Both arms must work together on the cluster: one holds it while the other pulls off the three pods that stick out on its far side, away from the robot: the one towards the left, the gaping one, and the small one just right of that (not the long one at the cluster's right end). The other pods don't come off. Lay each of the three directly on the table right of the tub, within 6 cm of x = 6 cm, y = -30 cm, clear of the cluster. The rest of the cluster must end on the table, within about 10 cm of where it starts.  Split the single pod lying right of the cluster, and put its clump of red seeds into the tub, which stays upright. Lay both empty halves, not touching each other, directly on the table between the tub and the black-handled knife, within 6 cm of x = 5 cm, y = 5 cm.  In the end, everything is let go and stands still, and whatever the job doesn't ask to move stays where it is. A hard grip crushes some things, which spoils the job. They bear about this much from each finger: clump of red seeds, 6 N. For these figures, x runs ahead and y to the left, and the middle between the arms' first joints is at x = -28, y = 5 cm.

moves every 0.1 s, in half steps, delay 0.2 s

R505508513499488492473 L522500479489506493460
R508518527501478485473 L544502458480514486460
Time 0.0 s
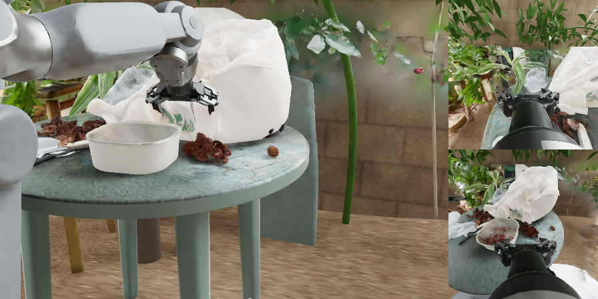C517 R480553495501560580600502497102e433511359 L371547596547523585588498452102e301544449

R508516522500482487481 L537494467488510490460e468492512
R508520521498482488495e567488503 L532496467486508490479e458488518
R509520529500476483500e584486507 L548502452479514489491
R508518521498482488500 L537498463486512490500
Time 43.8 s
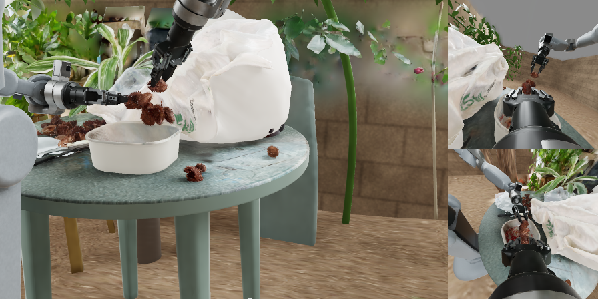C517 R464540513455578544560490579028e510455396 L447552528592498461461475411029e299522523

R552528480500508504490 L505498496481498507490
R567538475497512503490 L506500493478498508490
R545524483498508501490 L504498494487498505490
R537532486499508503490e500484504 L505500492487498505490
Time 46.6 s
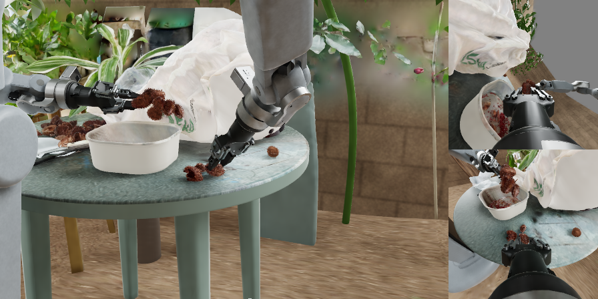C517 R494586500458574553578500563028e514462403 L453552527596500474485420443029e298527516

hold
hold
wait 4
R500500500500500500540 L504500499483498506490
R500500500500500500540 L507500497468494512490
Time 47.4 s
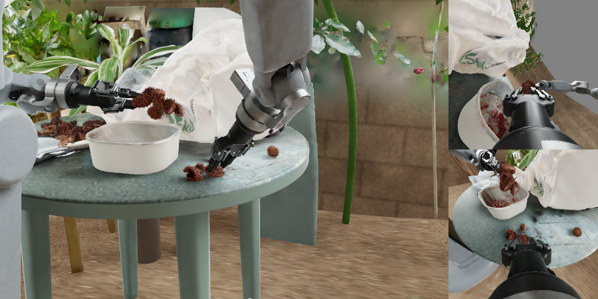C517 R494586499458574553578500563028e514462403 L453552526596500473484419443029e298527515

R505484496500500500540 L511500494467492510490
R508470493500500500531 L511498494467494510490
R510446492501498497518 L509500497466494513490e498498501
R505430492502496495509 L510496498468492512490e496494508
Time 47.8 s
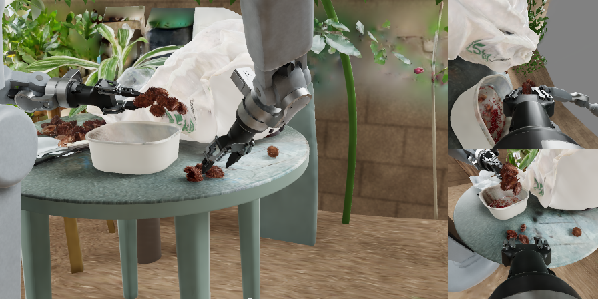C517 R495584498458574552578500563075e513460402 L455552526597503478494407465029e297529513

R495426504507490489500 L505500496484496508490
R481428513511482485500
R480442516510486488500
R480442516510486488500 Le496482523
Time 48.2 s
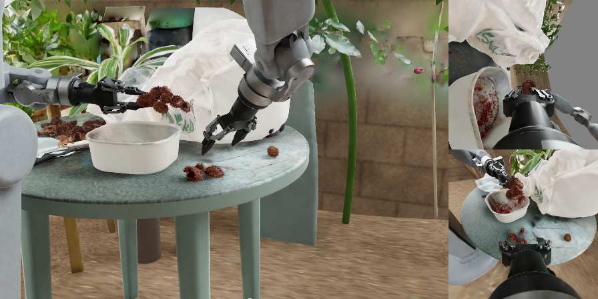C517 R495571499460575552572491568084e510452397 L456552525598505481501402478029e297528514

R477438517511482483500 Le497478527
R483448517510486486500
R480446516508484486500
R478438517511482483500
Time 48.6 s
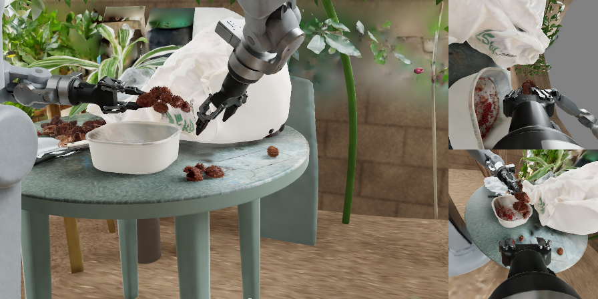C517 R491560502462575554563479575084e508446394 L456552526598505481501403478029e297526516

R483446517510486488500e488468492 Le499482522
R474452516508484488500e490470497 Le498480524
R466448517511482483500
R468456516510486486500
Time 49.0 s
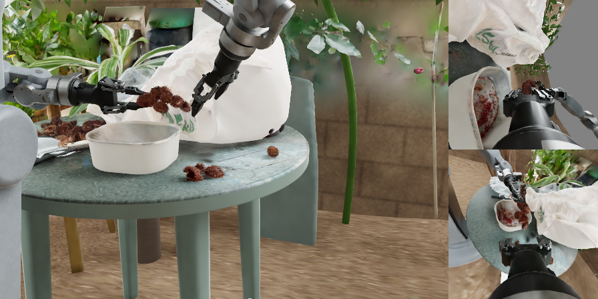C517 R487550505463576554551469580084e506442392 L456552526598505481501402478029e297525517

R456478519507488489500
R442488528507488489500
R432488530506488493500 Le500484517
R435500531505490496500 Le501484519
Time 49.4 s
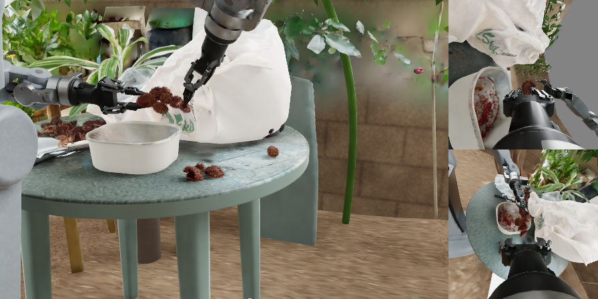C517 R479544509466576555540459582084e506441392 L456552525598505481501402478029e296524519

R441512531505492496500
R445514525503494497500
R464508513
R475510514
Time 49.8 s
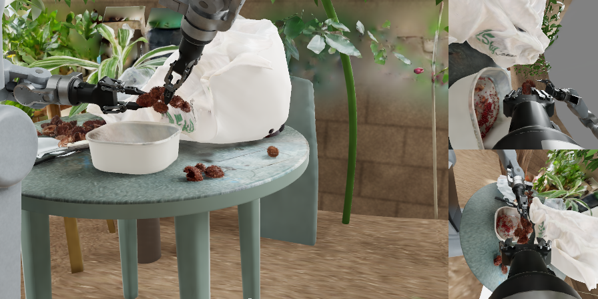C517 R468546515466576555534455583084e509448395 L456552526598505481501402478029e296522520

R484518514
R483518513
R490516512 Le500488513
R494510507 Le500488513
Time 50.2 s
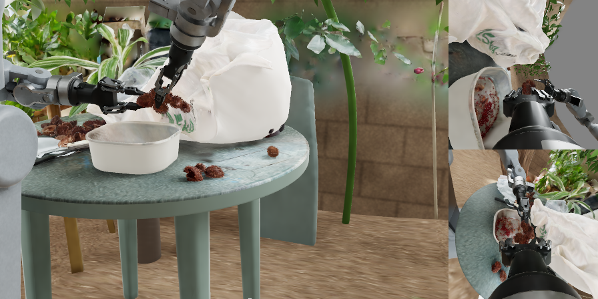C517 R464549518466576555534455583084e511453398 L456552526598505481501402478029e296522521

R498508505
R498510505
R496510506
R496510506
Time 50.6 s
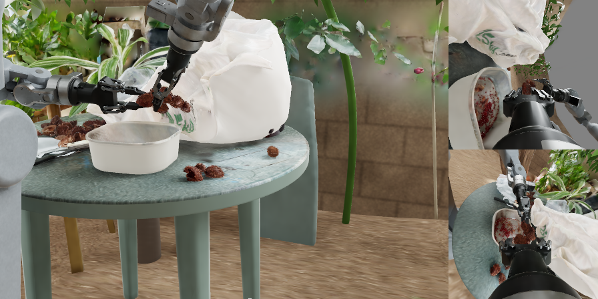C517 R463550519466576555533455583084e512456400 L456552526598505481501402478029e296521522

R498510505
R498508505
R499506503
hold
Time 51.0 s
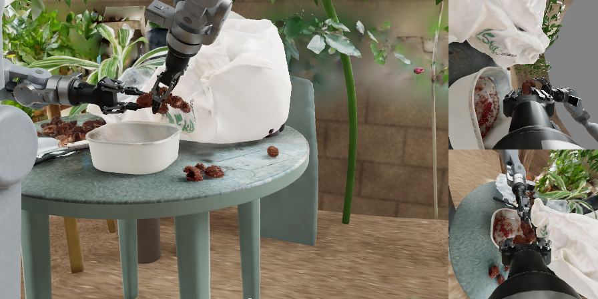C517 R462552521466576556534455583084e513458401 L456552526598505481501402478029e296521522

hold
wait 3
R504504499502498499500
R506506498
R506504498
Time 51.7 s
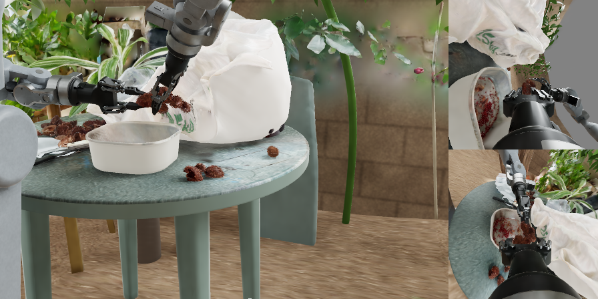C517 R462553521465576556533454583084e513459401 L456552526598505481501402478029e296521522

hold
hold
hold
R502498499500498500460
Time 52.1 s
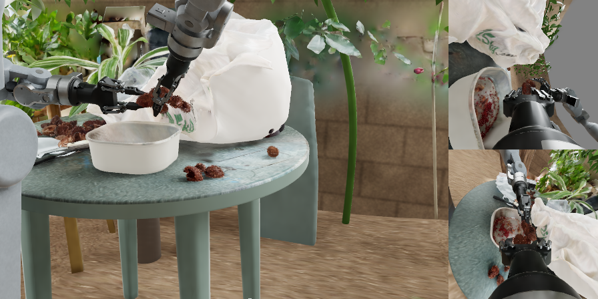C517 R463553521465575556533454583084e513459401 L456552526598505481501402478029e296521522

R500498500500498500460
R500500500500500500460
R500500500500500500460
R500500500500500500460
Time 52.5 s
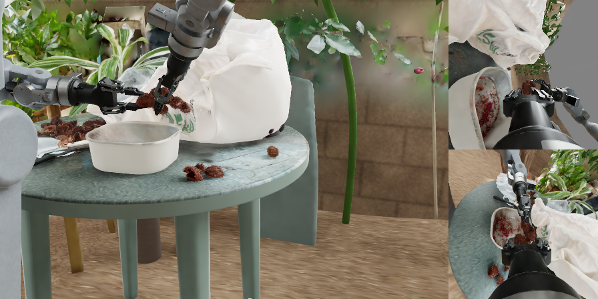C517 R463553521465575556532454583069e513459401 L456552526598505481501402478029e296521522

R500500500500500500460
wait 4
L500498500499500498531
L500498500499500498531
L499500498500500500524
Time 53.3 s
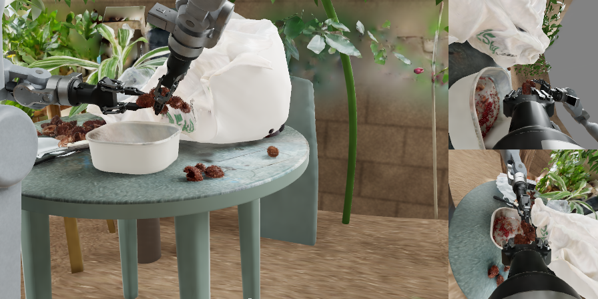C517 R463553521465575556532454583069e513459401 L456552526598505481501402478033e296521522

L497508499501500502508
L497506499
L497506499
L498506501
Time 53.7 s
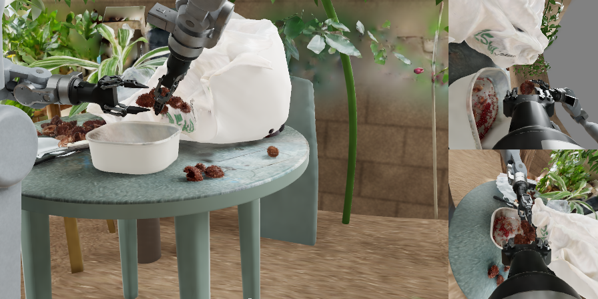C517 R463553521465575556532454583069e513459401 L456551526598504481500402478058e297521522

hold
R512500498
R524502495
R537504495 L474500503509498501500
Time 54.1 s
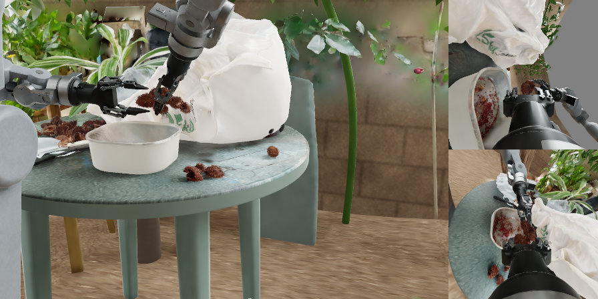C517 R463553521465575555532454583069e513458401 L456552526598505481500402478058e295520522

R540504492 L448500509518496502500
R547506495493506505490 L456500503526492501500
R552510498488510509490 L480498492532492501500
R548506510488512509490 L490500485530492501500
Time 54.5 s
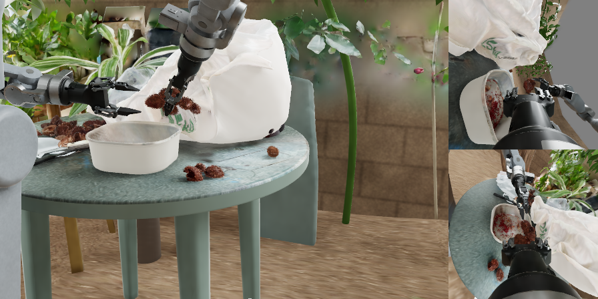C517 R471554519464576554534457584069e512457400 L448553529599508486503406465058e290518521

R539504513487514511490 L490500491532492501500
R531504514487514511490 L491502488533492503500
R533506513487512511490 L495500491533490503500
R531504514488512513490 L496500489532492501500
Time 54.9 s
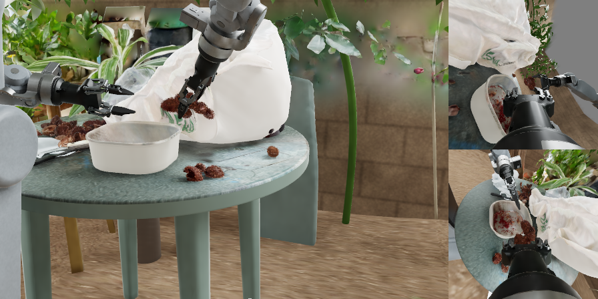C517 R479556519463579549545469584069e513459402 L446554528599513496508418443058e285516519

R533504515487514511490 L494502489530492501500
R531506514487514511490 L493504492531490503500e489510481
R529508515487514511490 L495502491533492503500e490512480
R532514516487514511490 L495500491532492501500
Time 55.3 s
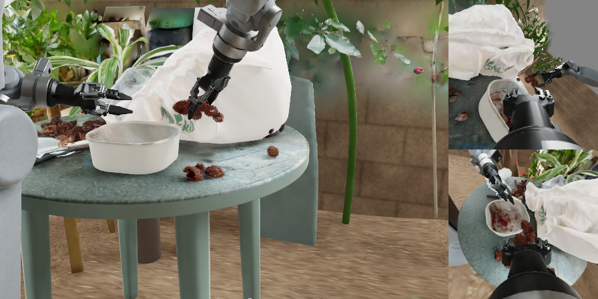C517 R485558521460581543554483582069e514465405 L445556527599515506514435425058e282517517

R529516519489512511490 L494500496532490501500
R525530521489512511490 L494504489530490501500
R520542525489512511490 L495504491530490501500
R505554526494508507490 L495504491531492503500
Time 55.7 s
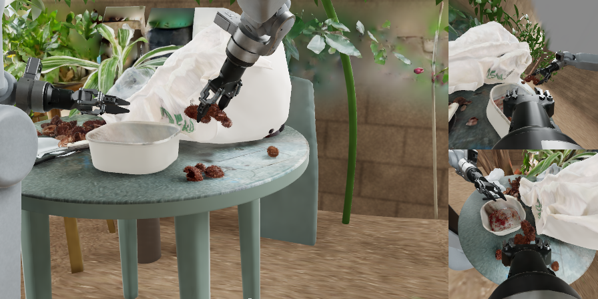C517 R491563523458582539562495578069e515472410 L443556526598513517521457412058e281519514

R494560524 L495504491533492503500
R489560517e493552522 L496502495530492500500
R490552512e494546517 L497506493522492501500
R490538512 L497506497518492502500
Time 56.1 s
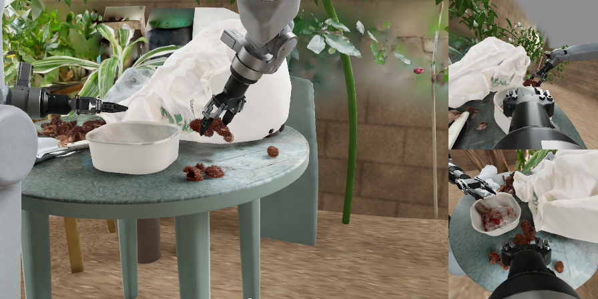C517 R491574527457582538565499576069e515480415 L442556525596509526527479406058e282521512

R495520508 L499502496511496500500
R496518506 L500502500509498501500
R498520505 L499502503511496502500
R495522504 L499504498509496501500e501510485
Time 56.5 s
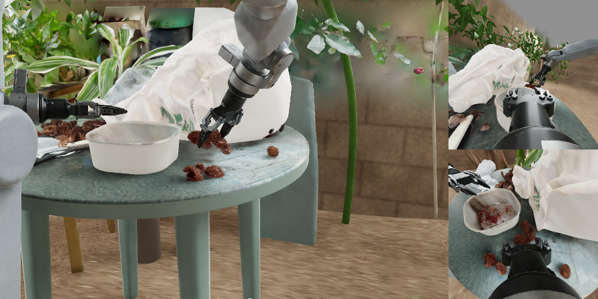C517 R490580529457582538565499576069e514485417 L441557525595507530531489405058e282523510

R495518504 L499506496507498502500e499510485
R495514504 L499504503507498502500
R495514504 L500500504506498500500
R497514503 L499500503504498500500
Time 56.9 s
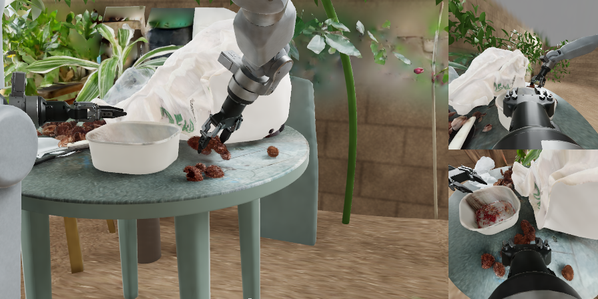C517 R490583529457582538565499576069e514487418 L441558524595505532532496405058e283524508

R497512503 L499500503504498500500
R498510505 L500502500504498500500
R497506503
R497502503
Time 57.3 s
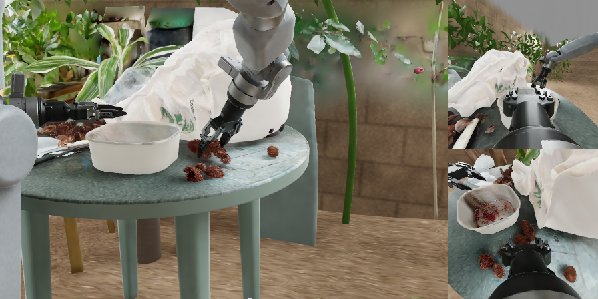C517 R490586529457582538565499576069e513488419 L441558525594504534534499406058e283524508

hold
hold
hold
hold
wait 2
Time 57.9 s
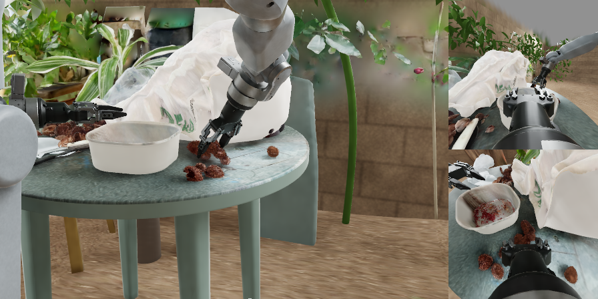C517 R489586529457582538565499576069e513489419 L441558524594504534534499406058e283525508

hold
R500500500498500501515
R500500500498500501515
R500500500500500500512
hold
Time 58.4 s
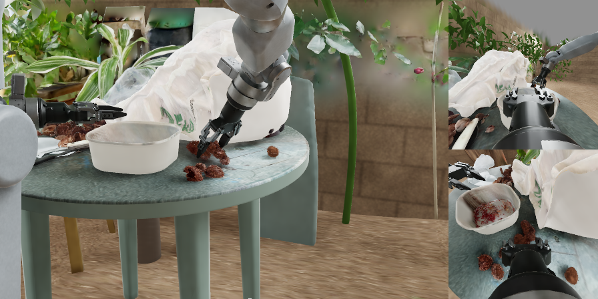C517 R489586530457582538565499576079e513489419 L441558524594504534534499406058e283525508

hold
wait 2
R506480493
R514462486
R532440484500504500500
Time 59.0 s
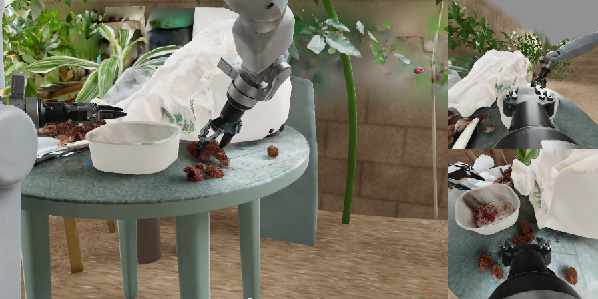C517 R489585529456582537565500576082e514487418 L441558524594504534534499406058e283525508

R541426483500508500500
R558448495499520496500
R569476506496530495500
R540494504497520499500
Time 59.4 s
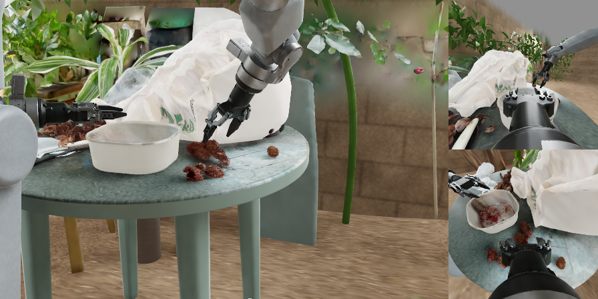C517 R498573526460582540571500571082e515481414 L441558524594504534534499406058e283525508

R544496505497522499500
R561496509495532498500
R576494510494536496500
R574494511494536496500
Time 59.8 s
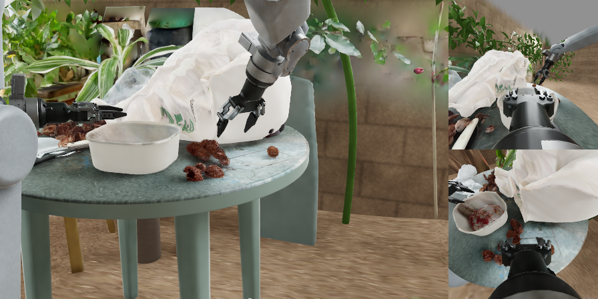C517 R508573528469584544583501556082e515478412 L441558524594504534534499406058e283525508

R545496507497520497500
R537496508497516499500
R546496509497522499500
R545494511497522497500
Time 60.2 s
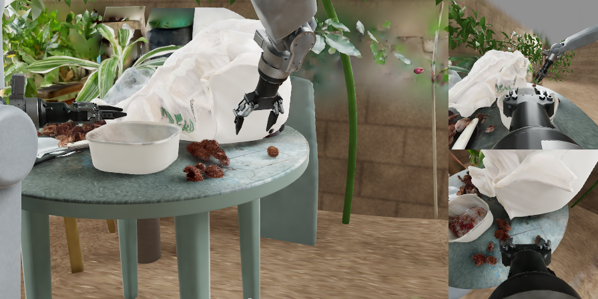C517 R519572529479586546592501539082e515478412 L441558524594504534534499406058e283525508

R524496506497512499500
R518496508500510500500
R524498506500512500500
R522498507499512498500
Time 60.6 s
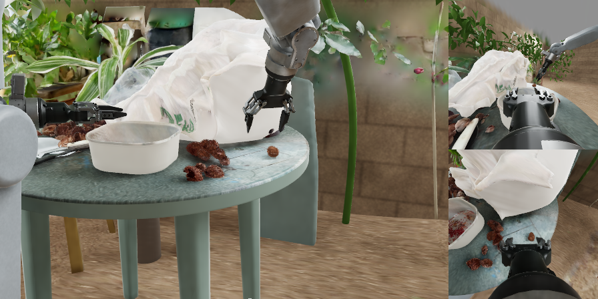C517 R526572530486587546596501528082e515478412 L441558524594504534534499406058e283525508

R517498506499510498500
R510498505500506500500
R510498505498506501500
R514498503498508501500
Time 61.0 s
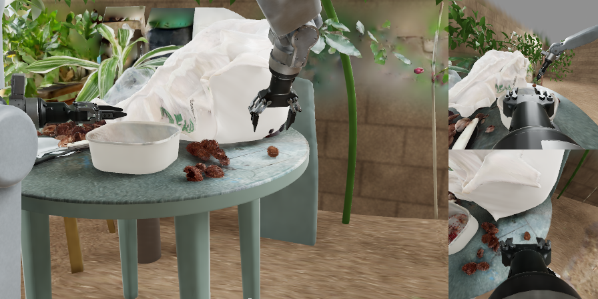C517 R529571531490588547597500522082e515479413 L441558524594504534534499406058e283525508

R514496508500508500500
R513498506500506500500
R506498504
R503498503e503492501
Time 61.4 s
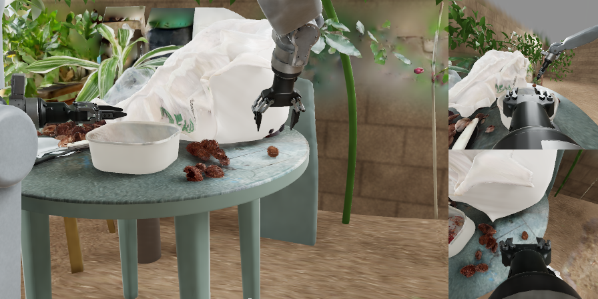C517 R532571531492588546598500517082e515479413 L441558524594504534534499406058e283525508

hold
R504498500
R504498500
hold
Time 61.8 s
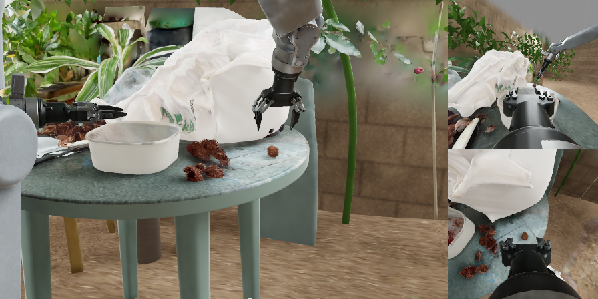C517 R532571531492588546599501517082e515479414 L441558524594504534534499406058e283525508

hold
hold
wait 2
R501522504500496500468
R501540508500492500468
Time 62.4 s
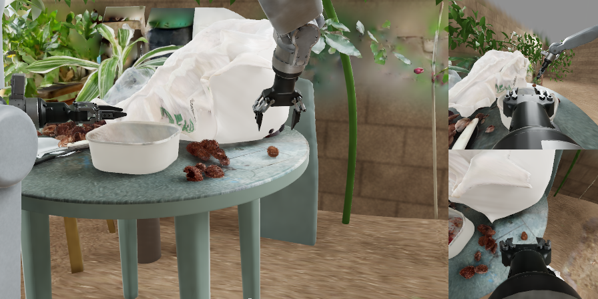C517 R532571531492588546599500517082e515479415 L441558524594504534534499406058e283525508

R497548510500492500478
R498528507500496500494
R496520508
R496520512
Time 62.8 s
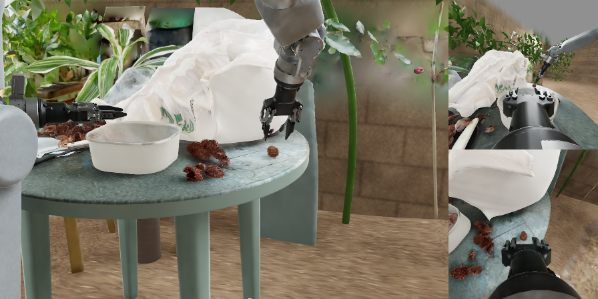C517 R533578533490588546598500521051e515482417 L441558524594504534534499406058e283525508

R493522511
R496518508
R496514508e503498514
R496514508e503496514
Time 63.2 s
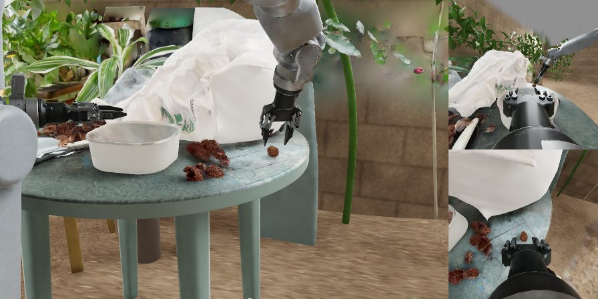C517 R533582534490588546598500521051e515485419 L441558524594504534534499406058e283525508

R498512505
R496512508
R495512508
R495508504
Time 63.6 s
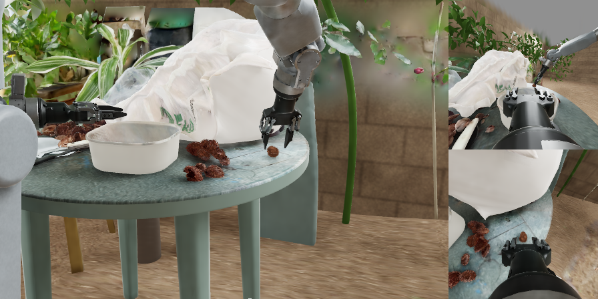C517 R533584535490588546598500521051e515485421 L441558524594504534534499406058e283525508

R496502501
R496502501
hold
R496502501
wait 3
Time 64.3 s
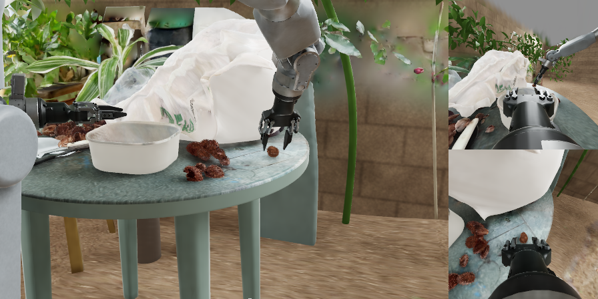C517 R532585536490588546598500521051e515486422 L441558524594504534534499406058e283525508

hold
R497502499500496500500
R496504500
hold
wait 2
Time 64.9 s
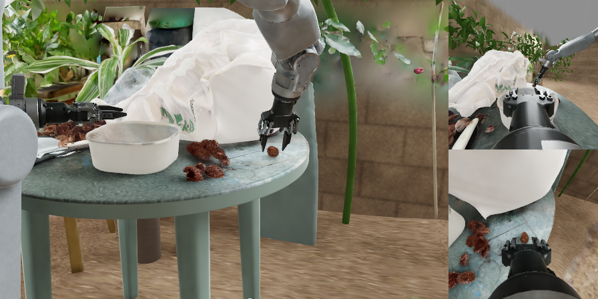C517 R532585536489588546597500523051e515486422 L441558524594504534534499406058e283525508

hold
R500498500500500500460
R500498500500500500460
R500500500500500500461
R500500500500500500472
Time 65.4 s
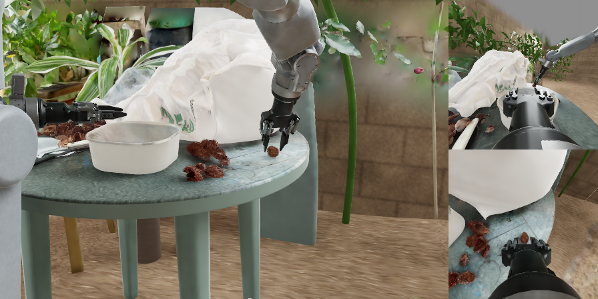C517 R532585536489588546597500523029e515486422 L441558524594504534534499406058e283525508

R500500500500500500472
R500500500500500500472
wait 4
R499484498
R499468496
R492448495500492500490
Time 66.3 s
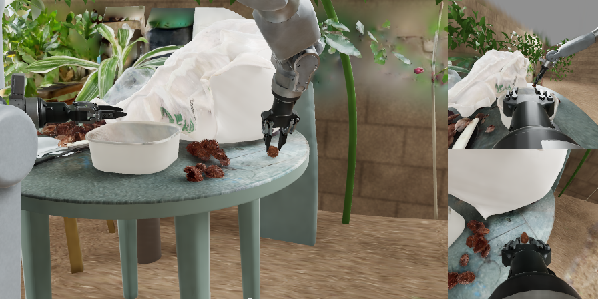C517 R531585536489588546597500523029e515485421 L441558524594504534534499406058e283525508

R482436492500484500490
R471436490499476498490
R462440484497468499490
R448440485497464499490
